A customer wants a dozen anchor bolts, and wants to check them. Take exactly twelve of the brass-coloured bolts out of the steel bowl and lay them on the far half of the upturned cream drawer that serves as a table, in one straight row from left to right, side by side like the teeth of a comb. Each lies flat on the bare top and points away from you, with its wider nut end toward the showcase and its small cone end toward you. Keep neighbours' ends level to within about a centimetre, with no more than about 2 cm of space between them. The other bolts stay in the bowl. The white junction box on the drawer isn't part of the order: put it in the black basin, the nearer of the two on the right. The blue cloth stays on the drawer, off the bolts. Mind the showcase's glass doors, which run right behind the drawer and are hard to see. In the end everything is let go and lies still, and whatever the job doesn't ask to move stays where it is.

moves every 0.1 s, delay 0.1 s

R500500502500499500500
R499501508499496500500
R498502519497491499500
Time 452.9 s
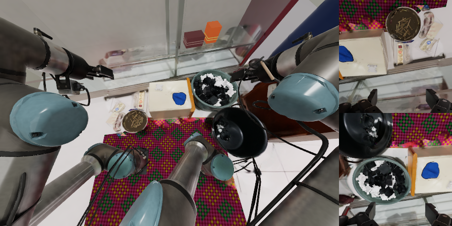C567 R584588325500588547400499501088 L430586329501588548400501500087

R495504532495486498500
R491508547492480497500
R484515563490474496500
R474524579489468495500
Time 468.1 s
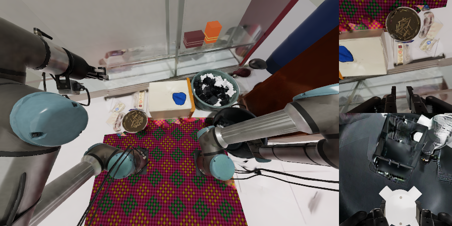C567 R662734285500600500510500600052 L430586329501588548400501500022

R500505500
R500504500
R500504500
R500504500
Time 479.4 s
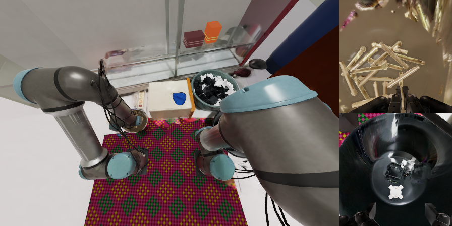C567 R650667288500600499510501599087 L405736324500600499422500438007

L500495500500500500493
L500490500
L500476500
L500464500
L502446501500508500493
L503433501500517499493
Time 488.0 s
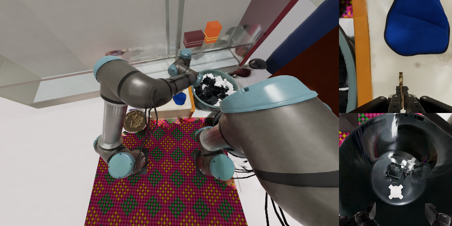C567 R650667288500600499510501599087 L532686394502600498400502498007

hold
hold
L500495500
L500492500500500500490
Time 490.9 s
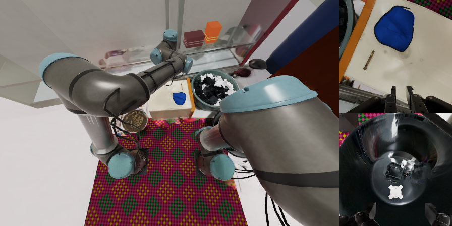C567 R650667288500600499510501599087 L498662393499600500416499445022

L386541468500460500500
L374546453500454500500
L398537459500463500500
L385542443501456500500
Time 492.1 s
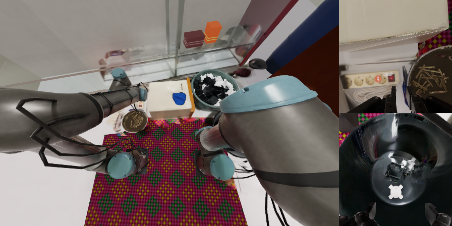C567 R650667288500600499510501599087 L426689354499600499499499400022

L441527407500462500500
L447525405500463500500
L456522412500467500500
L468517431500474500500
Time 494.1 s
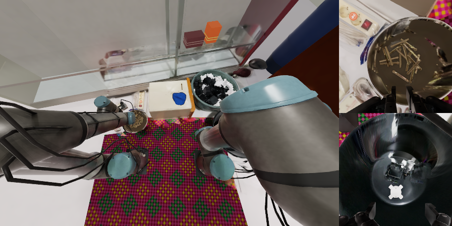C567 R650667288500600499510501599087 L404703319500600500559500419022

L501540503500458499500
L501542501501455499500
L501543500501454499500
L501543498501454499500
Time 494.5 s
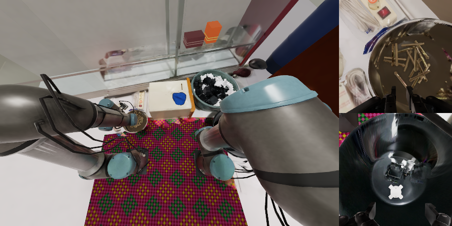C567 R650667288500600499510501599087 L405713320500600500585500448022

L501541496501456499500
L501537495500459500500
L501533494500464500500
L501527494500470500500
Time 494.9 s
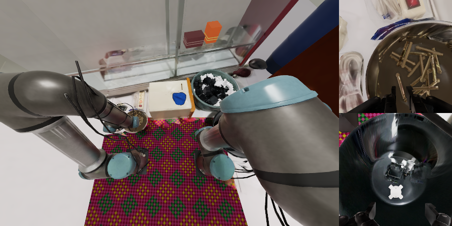C567 R650667288500600499510501599087 L405722319500600501597500477022

L501520496500478500500
L500512497500486500500
L500507498500492500500
L500503499500496500500
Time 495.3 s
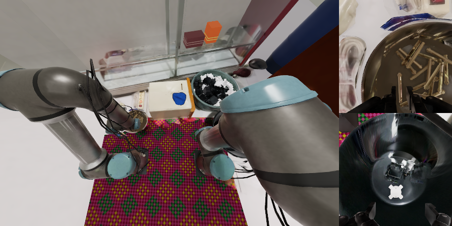C567 R650667288500600499510501599087 L405727318500600501600500498022

hold
hold
hold
hold
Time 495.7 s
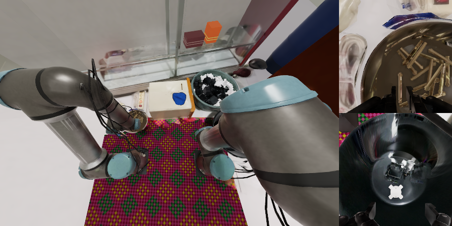C567 R650667288500600499510501599087 L405728318500600501600500501022

L500504500501500500495
L500508500501500500495
L500511500501500500495
L500514500
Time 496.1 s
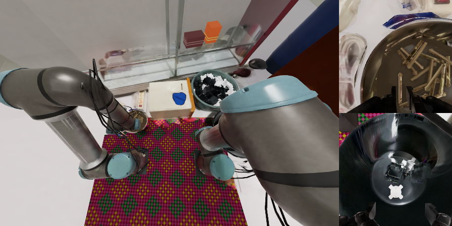C567 R650667288500600499510501599087 L405729318500600502600500501020

L500513500
L500512501
L500510501
L500509501
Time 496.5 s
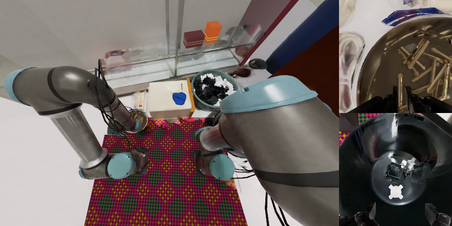C567 R650667288500600499510501599087 L405732317500600502600500501017

L500508501
L500507501
L500506501
L500505501
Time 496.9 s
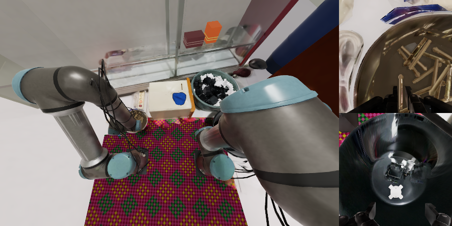C567 R650667288500600499510501599087 L405734317500600502600500501017

L500505501
L500505501
L500505501
L500504501
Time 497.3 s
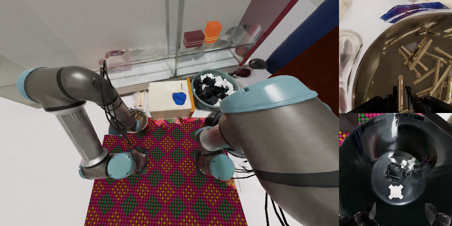C567 R650667288500600499510501599087 L405735317500600502600500501017

L500503501500501500483
L500502501500501500483
L500501501500501500483
hold
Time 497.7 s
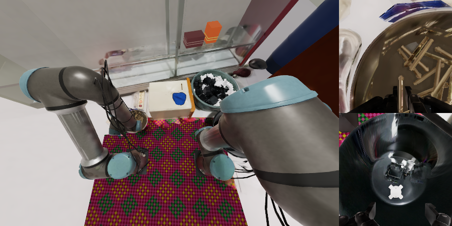C567 R650667288500600499510501599087 L405736318500600502600500501013

L500500501500500500490
L500500500500500500493
L500495500500500500493
L500490499500500500493
L500476499
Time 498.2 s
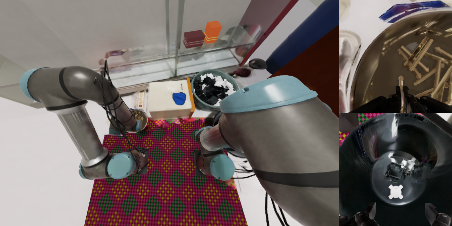C567 R650667288500600499510501599087 L405736318500600502600500500007

L500463499
L502446500497499498493
L504433501495499497493
L514426506495499497493
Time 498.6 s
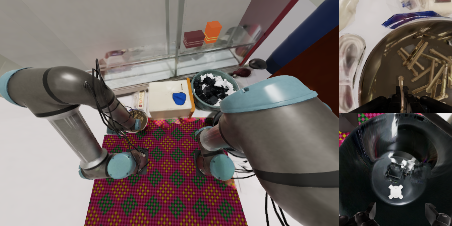C567 R650667288500600499510501599087 L405726318501600501600499500007

L523423512496499497493
L533424519498499498493
L541426523
L545428526
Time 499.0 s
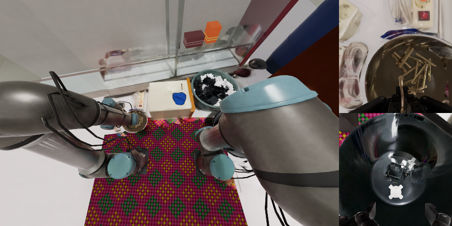C567 R650667288500600499510501599087 L409710321503600498600497501007

L548429528
L549430529
L549431529
L550431529
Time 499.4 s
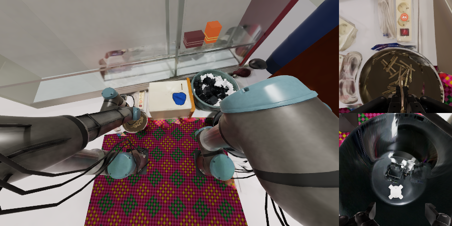C567 R650667288500600499510501599087 L422691329503600498600497501007

L550431529
L545438526
L539445523
L530458517
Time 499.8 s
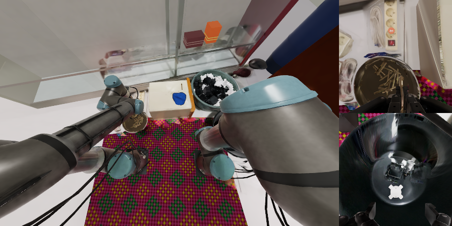C567 R650667288500600499510501599087 L432678335503600498600497501007

L522468513
L514479508
L509487504
L505493502
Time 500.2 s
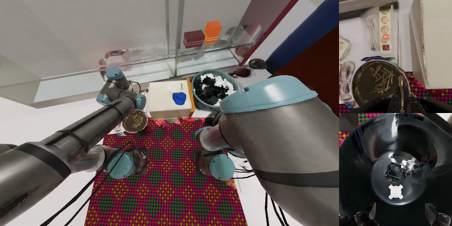C567 R650667288500600499510501599087 L438669338503600498600497501007

L503496500
L501498500
hold
hold
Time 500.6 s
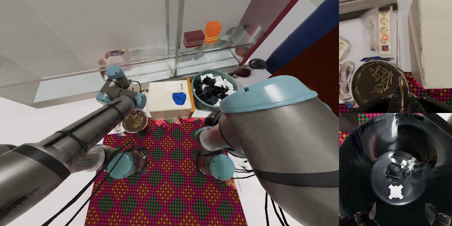C567 R650667288500600499510501599087 L439668339503600498600497501007

L504499505
L517497520
L536496543
L560497568
L587500589
L575501575
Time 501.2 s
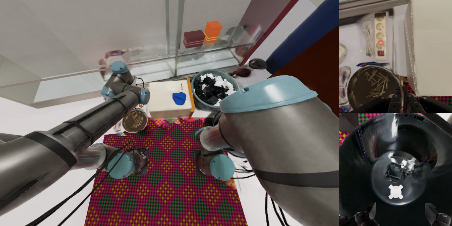C567 R650667288500600499510501599087 L446667348503600498600497501007

L595507583
L614515587
L595514569
L614522572
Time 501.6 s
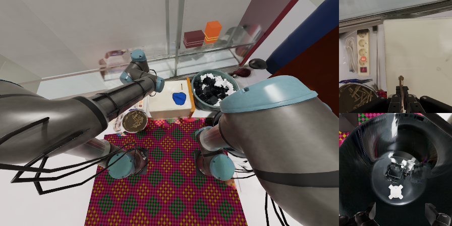C567 R650667288500600499510501599087 L472668371503600498600497501007

L585519550
L603527552
L614534549
L593529538
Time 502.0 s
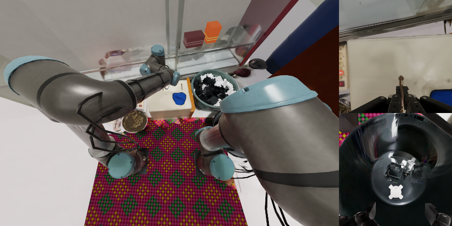C567 R650667288500600499510501599087 L493672383503600498600497501007

L597533534
L588532526
L573528519
L552521512
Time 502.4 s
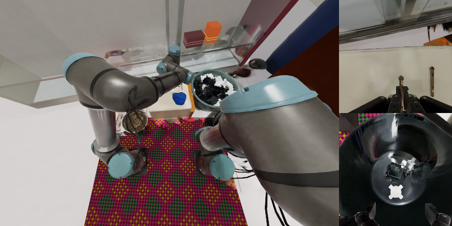C567 R650667288500600499510501599087 L516679392503600498600497501007

L532514507
L517509503
L508506502
L503504501
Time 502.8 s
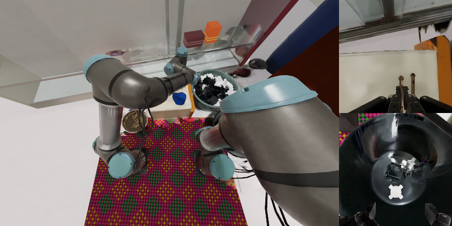C567 R650667288500600499510501599087 L526683394503600498600497501007

L501503500
L500503500
hold
hold
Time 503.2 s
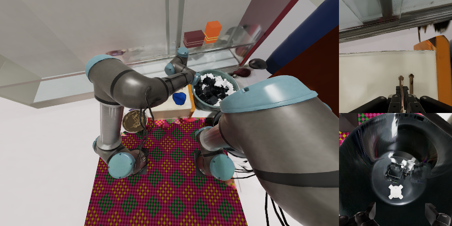C567 R650667288500600499510501599087 L527683394503600498600497501007

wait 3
L499501500
L499503499
L499505499
L499506500
L500506500
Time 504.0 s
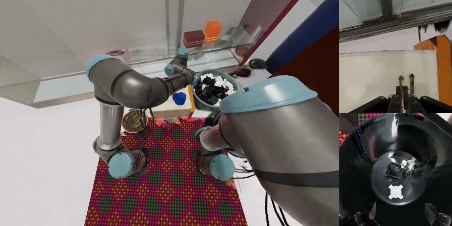C567 R650667288500600499510501599087 L527684394503600498600497501007

L500506500
L500504500
L500503500
L500502500500500500514
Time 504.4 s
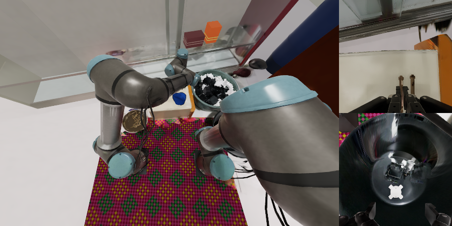C567 R650667288500600499510501599087 L527686394503600498600497501007

hold
hold
hold
L500497500
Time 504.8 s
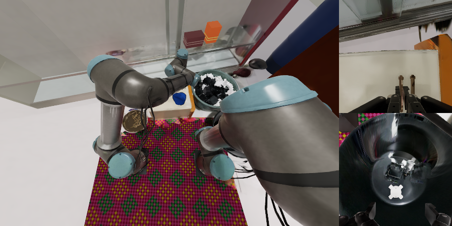C567 R650667288500600499510501599087 L527686394503600498600497501021

L500493500500500500489
L498482500501508502504
L497471500502515503500
L491455496503515503500
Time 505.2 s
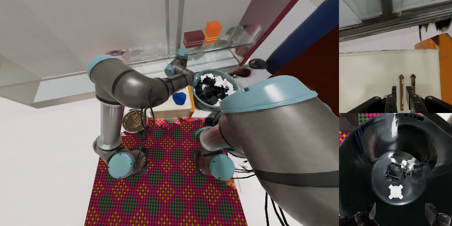C567 R650667288500600499510501599087 L526685394503600498600497500018

L485443491502512502506
L476437485502507501505
L469434479501504501500
L467439479
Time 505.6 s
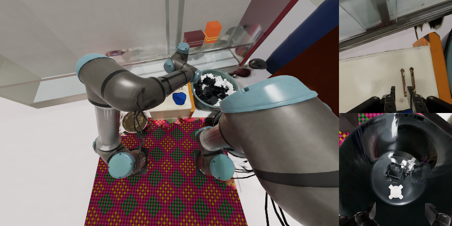C567 R650667288500600499510501599087 L522671391500600499599499489023

L468445479
L474457483
L480468487
L487479492
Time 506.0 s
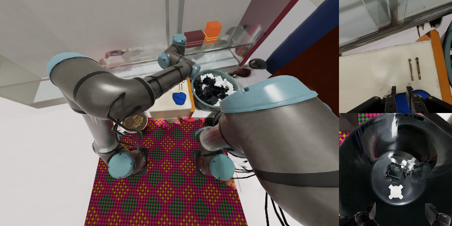C567 R650667288500600499510501599087 L515659387500600500599500488022

L492487495
L496492497
L498495498
L499496499
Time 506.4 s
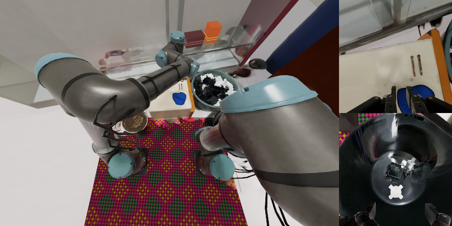C567 R650667288500600499510501599087 L514657386500600500599500488022

L499497500
L499498500
hold
hold
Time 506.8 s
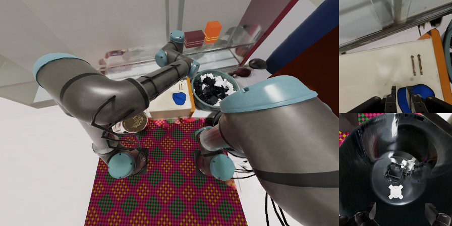C567 R650667288500600499510501599087 L513656386500600500599500488022

hold
L496502500
L482507499
L462516497500502500500
L437526493500504500500
L412535486500505500500
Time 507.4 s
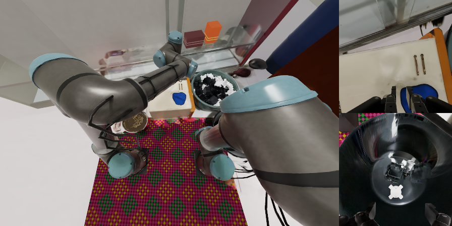C567 R650667288500600499510501599087 L509657385500600500599500487022

L389544476500507500500
L408536478500506500500
L396541467500506500500
L385546454500507500500
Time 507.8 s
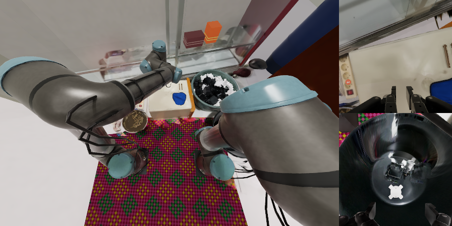C567 R650667288500600499510501599087 L487666381500600500598500483022

L407537460500506500500
L395542445500507500500
L388545429500508500500
L411537439500506500500
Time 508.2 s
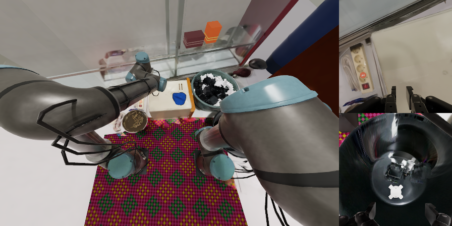C567 R650667288500600499510501599087 L462676371500600500597500477022

L404540424500507500500
L405541410500507500500
L426532426500506500500
L425533414500507500500
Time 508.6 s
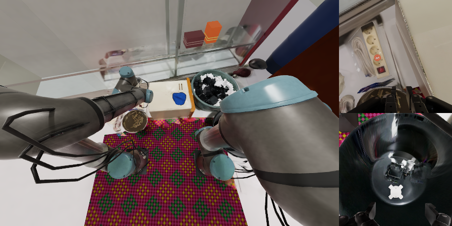C567 R650667288500600499510501599087 L438686354500600500596500472022

L430532408500507500500
L434531401500507499500
L441529402500506499500
L454524413500505499500
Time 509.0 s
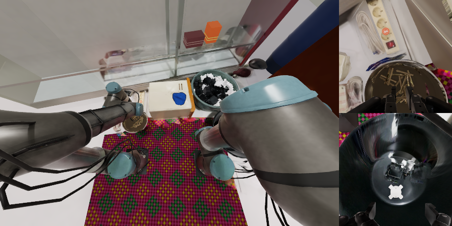C567 R650667288500600499510501599087 L420693333500600499594500466022

L468518433500504500500
L481511456
L490507474
L495503487
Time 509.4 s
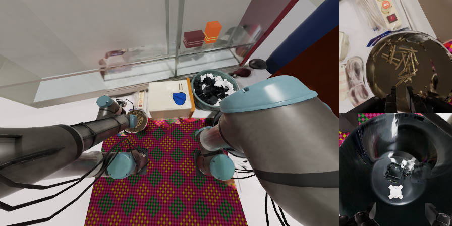C567 R650667288500600499510501599087 L411698315500600499593500463022

L497502494
L499501497
hold
hold
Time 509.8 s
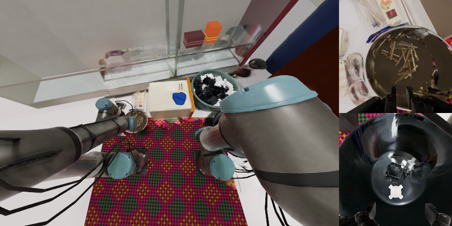C567 R650667288500600499510501599087 L410699313500600499593500462022

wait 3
L500501501500501500500
L501503501500505499500
L501507502500510499500
L502512503500516499500
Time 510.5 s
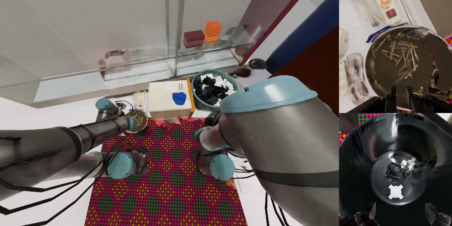C567 R650667288500600499510501599087 L410699313500600500592500461022

L503517504500522499500
L504522504500528498500
L505527504500533498500
L506530503500538498500
